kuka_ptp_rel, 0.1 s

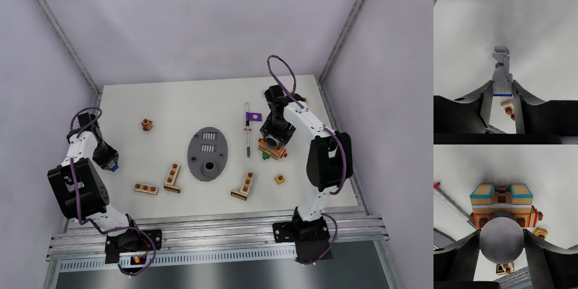R joints 11 102 82 -60 13 50, 341 -247 100, 20 -18 -96, -64 -77 1, 66. L joints 18 93 65 -48 -8 -27, 286 410 66, 17 20 -97, 73 -69 -1, 30. Camera -179 4 974, 50 -2 -86, -6 -100 -1

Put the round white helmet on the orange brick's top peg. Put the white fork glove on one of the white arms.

R: PTP_REL {A1 0.04, A2 -0.39, A3 -0.27, A4 0.35, A5 -0.18, A6 0.08}
R: GRIP(30.8)
L: GRIP(0.0)
